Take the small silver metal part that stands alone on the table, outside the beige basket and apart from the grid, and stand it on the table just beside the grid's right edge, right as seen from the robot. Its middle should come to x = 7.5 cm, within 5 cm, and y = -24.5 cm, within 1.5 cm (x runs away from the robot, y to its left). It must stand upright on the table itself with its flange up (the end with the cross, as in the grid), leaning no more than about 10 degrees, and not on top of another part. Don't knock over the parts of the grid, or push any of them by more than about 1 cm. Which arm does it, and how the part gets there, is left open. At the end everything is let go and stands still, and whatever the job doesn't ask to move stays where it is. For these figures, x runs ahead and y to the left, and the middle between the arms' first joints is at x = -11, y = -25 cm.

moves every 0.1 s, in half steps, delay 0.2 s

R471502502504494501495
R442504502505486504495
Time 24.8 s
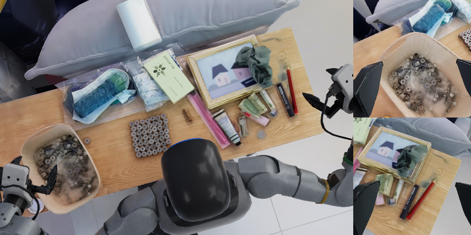C579 R583753321442559556572505569082e592742258 L420755273518558580598499478082e444747214

R416506501507480505491
R411508498506478507493
R409508498506478507500e499510502
R433508496504484506500e499504502
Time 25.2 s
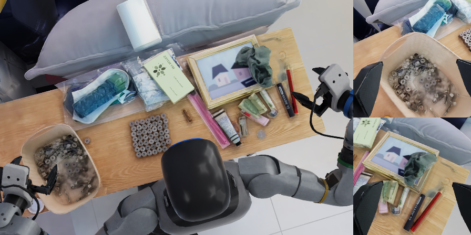C579 R574754321437556555567502574074e592745258 L420755273518558580598499478082e444747214

R431508495504482506493
R424506497506480507494
R412508495504478506500
R434510492500484504500
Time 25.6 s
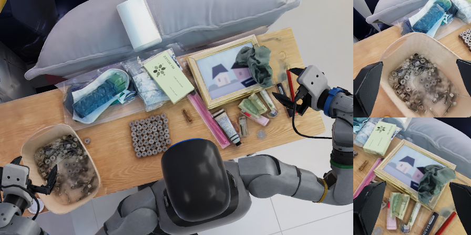C579 R559755322430551549557500582066e592747259 L420755273518558580598499478082e444747214

R433512490500482504493
R426512491500480504493
R412512488500478504500
R433512490499484504500
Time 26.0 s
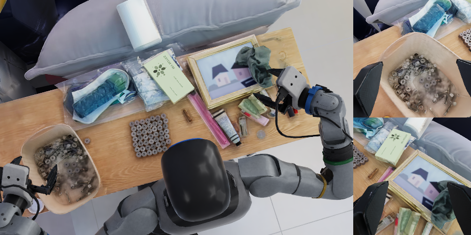C579 R549756321424549544550499587062e592749262 L420755273518558580598499478082e444747214

R435514486499484504493
R430514488499482504493
R414514485501476503500
R434512488499482504500
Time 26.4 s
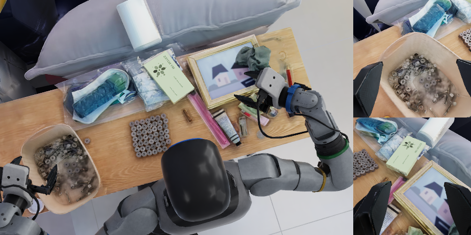C579 R535758320419546536540499592054e592750269 L420755273518558580598499478082e444747214

R435516484497482503492
R430516487497482501492
R417516482497478501495
R438516483496484500500
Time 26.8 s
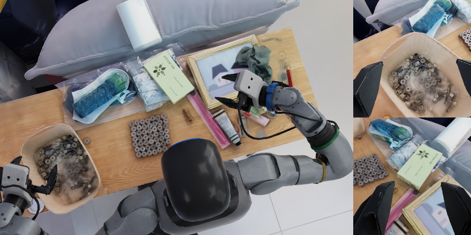C579 R524760319416546528530498595048e591749275 L420755273518558580598499478082e444747214

R441520482494484500492
R432522483496484499493
R422522481496480499500
R443530481491486496500
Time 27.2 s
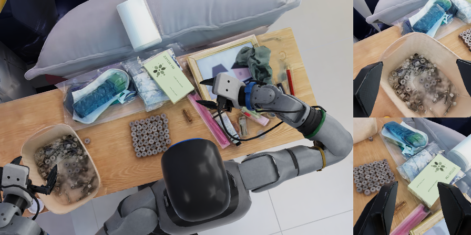C579 R510761316413545518517494598040e587746286 L420755273518558580598499478082e444747214

R448536480488486491492
R441534482493484489492
R427532479497480490495
R450532485497486490500
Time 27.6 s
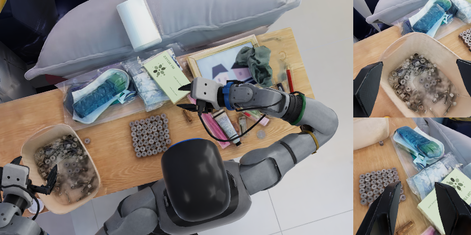C579 R497764313411546506505497600033e579748298 L420755273518558580598499478082e444747214

R450530490500488487494
R442526489502484488495
R427526483503480486500
R450524490502486488500
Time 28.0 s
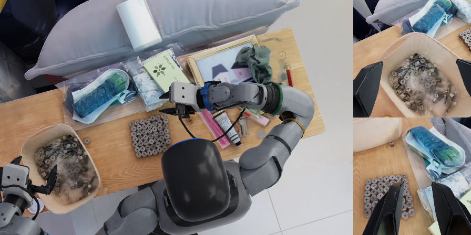C579 R488768310413550497496499600029e569752306 L420755273518558580598499478082e444747214

R450526490505486487500
R441524486505482487500
R427526479505478487500
R448522491507486488500
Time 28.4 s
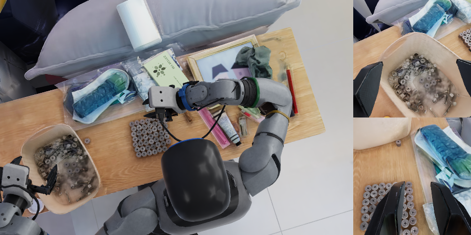C579 R478773307418555488486500599027e557754311 L420755273518558580598499478082e444747214

R449524489507484488500
R442524484508480486500
R429526480508478486500
R449518489508484490500
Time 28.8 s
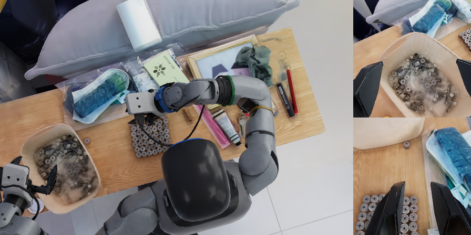C579 R467778303424562479474501597027e544753313 L420755273518558580598499478082e444747214

R450520490509484488500
R450520485509482488500
R445520481511482489500
R456518492510486491500
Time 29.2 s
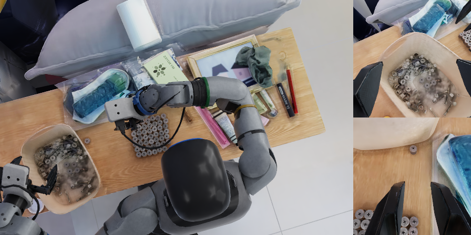C579 R456783298434569471462502592027e530750311 L420755273518558580598499478082e444747214

R471508498508490495500
R475504499508490496500
R477502493508490496500
R477502493508490496500
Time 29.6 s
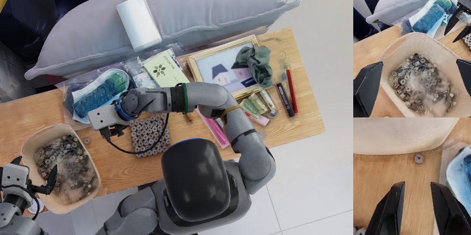C579 R450787296439573469456502590027e520748308 L420755273518558580598499478082e444747214

R480502497507492498500
R484500498507494498500
R484498496507494498500
R486496497507492498500
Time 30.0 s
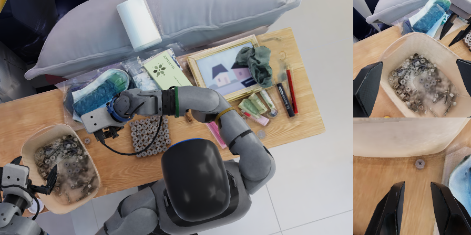C579 R447789295442575467453503588027e516747305 L420755273518558580598499478082e444747214

R486496497506492500500
R486498497506492500500
R489496496506494500500
R492494499506496500500
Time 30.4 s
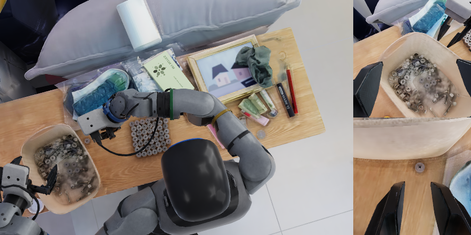C579 R446790294444576466451503587027e514747303 L420755273518558580598499478082e444747214

R496492500506496500500
R494492498506496500500
R494492498506496502500
R495492496506496502500
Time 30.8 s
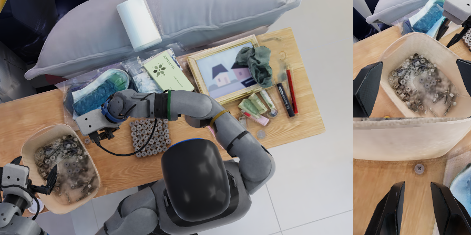C579 R445790294445576466450503587027e513747302 L420755273518558580598499478082e444747214

R497494497
R498496499
hold
hold
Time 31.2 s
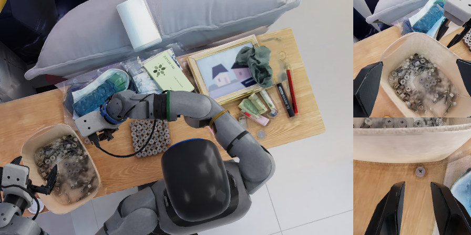C579 R444789293445577466449501586027e512746302 L420755273518558580598499478082e444747214

hold
R492514499
R484528498
R487524501
R489526502
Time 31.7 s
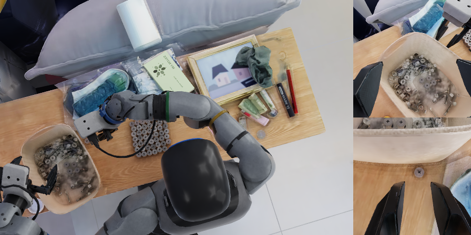C579 R443790293445577467448500586027e511746301 L420755273518558580598499478082e444747214

R487526500
R487526500
R492522504
R494518504
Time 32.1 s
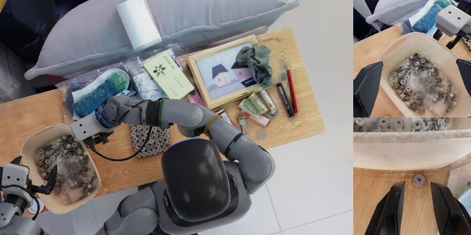C579 R440794292445576467448500586027e508748296 L420755273518558580598499478082e444747214

R495516502
R495514502
R497512503
R497512503
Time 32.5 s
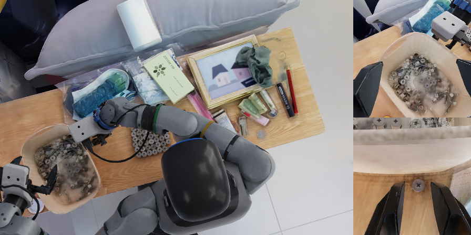C579 R439797291445576467449500586027e505749291 L420755273518558580598499478082e444747214

R501512503
R502508501
R501506503
R502504501
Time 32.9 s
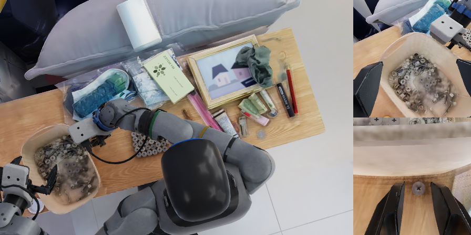C579 R438798291444576467449500586027e503749287 L420755273518558580598499478082e444747214

R502504501
R502504501
R502504501
hold
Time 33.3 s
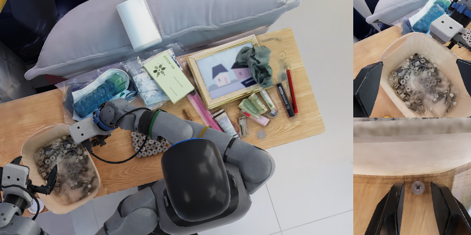C579 R438798291444576467449500586027e503749287 L420755273518558580598499478082e444747214

hold
hold
R498502499500502500473
R498502499500502500473
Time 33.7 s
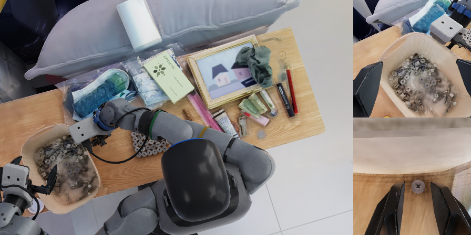C579 R438799291444577467449500586027e503749287 L420755273518558580598499478082e444747214

R500500500500500500487
R500500500500500500490
R500502500500500500490
R499500502500502500490
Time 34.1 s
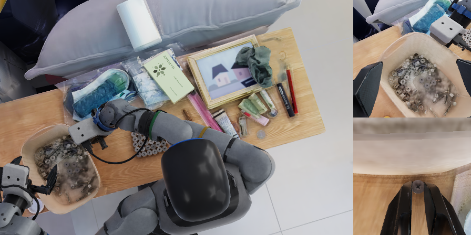C579 R438799291444576467449499586011e503749287 L420755273518558580598499478082e444747214

hold
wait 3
R504486501499498497490
R508484501500500500490
R513472500e540498571
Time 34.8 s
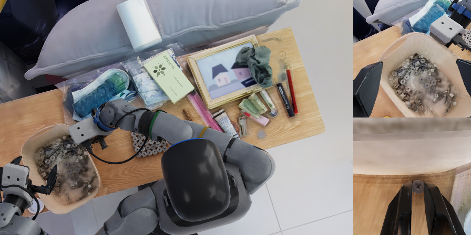C579 R438799291444577468449500586011e503749288 L420755273518558580598499478082e444747214

R539470498499502502490e567506594
R558466481
R555472478
R555474478497496503490
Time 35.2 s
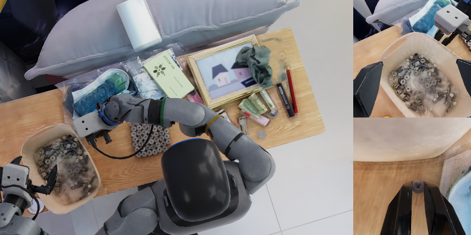C579 R443796295444578471453499588011e511750299 L420755273518558580598499478082e444747214

R560478493
R572476497497502503490
R542478490
R544478491498498506490
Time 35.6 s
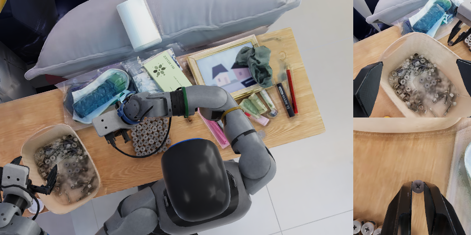C579 R456794296445578471453500589011e523752308 L420755273518558580598499478082e444747214

R553480501498500506490
R570480503497500507490
R540480496497498507490
R540480496497498507490
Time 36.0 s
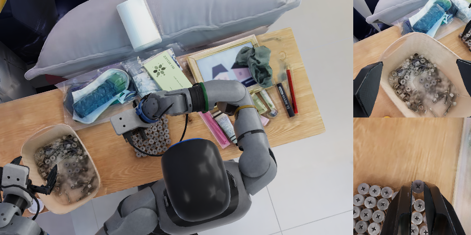C579 R468794297445579472455500589011e534753312 L420755273518558580598499478082e444747214

R552482503498502506490
R568482506498502506490e578508497
R540482500500500506490e549508495
R540484502502498507490
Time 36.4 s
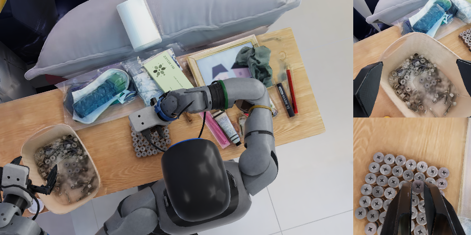C579 R481793298445578471457503590011e546753313 L420755273518558580598499478082e444747214

R551488511504502508490
R562490512502502507490
R537486503501498509490
R524492505503498510490
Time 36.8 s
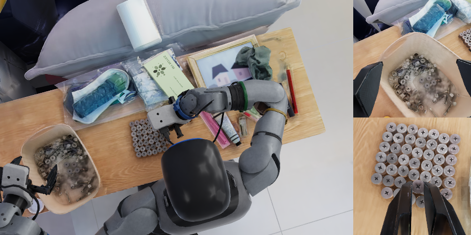C579 R490794299445579472458503591011e556754311 L420755273518558580598499478082e444747214

R521500506504500508490
R522504508504500508490
R518504504502500505490
R511502504502500505490
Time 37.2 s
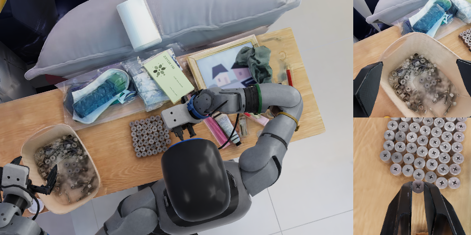C579 R498795300444578472459503591011e565753308 L420755273518558580598499478082e444747214

R505502504
R500502504502498505490
R496504505
R497506507
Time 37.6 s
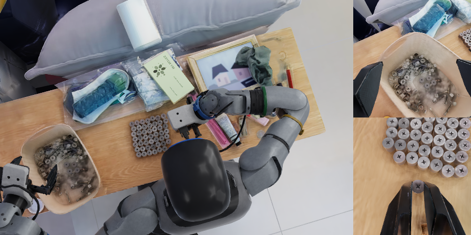C579 R500797299443577472458502591011e568753307 L420755273518558580598499478082e444747214

R498506506
R497504503
R496504505
R499502504
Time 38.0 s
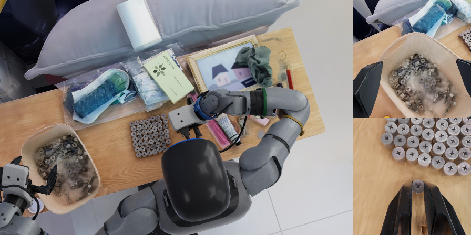C579 R500799300442577472458501591011e568754306 L420755273518558580598499478082e444747214

R500502504
R503502503
R503502503
R503502503
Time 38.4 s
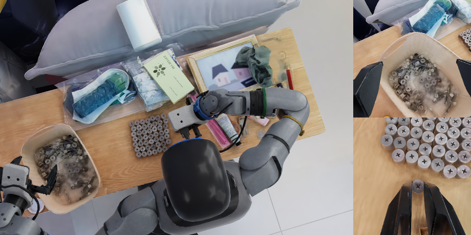C579 R499799300441576472457501590011e568754306 L420755273518558580598499478082e444747214

R503502503
R503502503
R503502503
R503502503
R501502503
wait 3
R501500503500502500517
R501500503500502500517
R499498502500500500512
R494492500
R494494500
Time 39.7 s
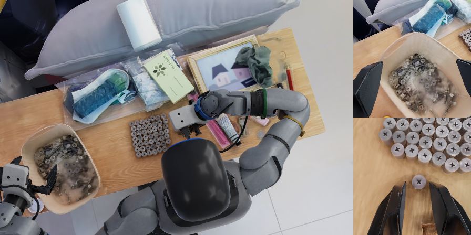C579 R500800300443577473459502591026e569755306 L420755273518558580598499478082e444747214

R494494498
R494494498
R504474501501498503505
R513456505499500502505
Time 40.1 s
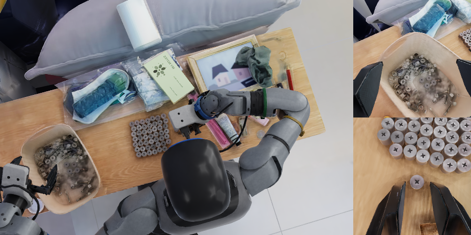C579 R500800300442577473459501591026e569753306 L420755273518558580598499478082e444747214

R528422511499500502510
R537400514497500501508
R533406510497498501516
R524426505496498500512
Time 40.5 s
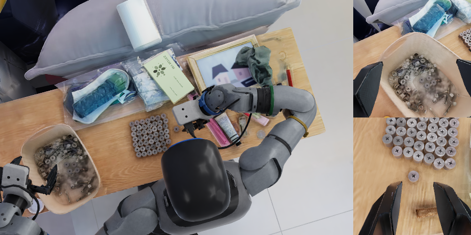C579 R505788304442577475459499591037e572747305 L420755273518558580598499478082e444747214

R513460500496500500507
R508482501
R502496501
hold
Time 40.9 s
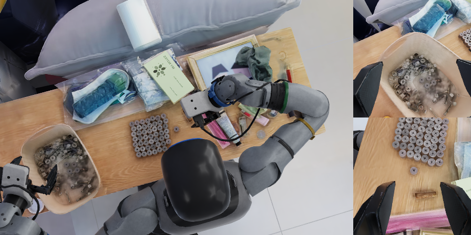C579 R507779304442577473458500591049e575740303 L420755273518558580598499478082e444747214

hold
hold
hold
hold
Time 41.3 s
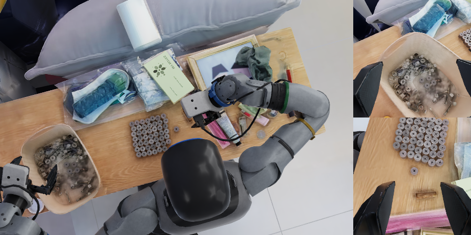C579 R508779304442576473458500591049e576740303 L420755273518558580598499478082e444747214

hold
hold
hold
hold
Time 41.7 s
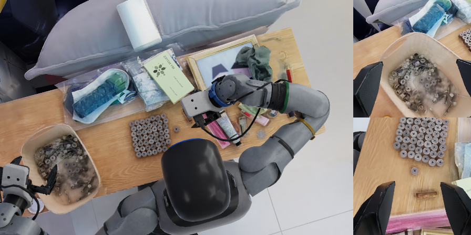C579 R508779304442576473458501591049e576740303 L420755273518558580598499478082e444747214

hold
hold
hold
hold
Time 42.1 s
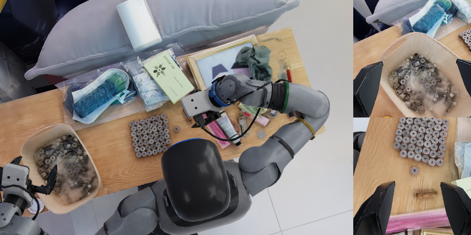C579 R508779304442576473458501591049e576740303 L420755273518558580598499478082e444747214

done
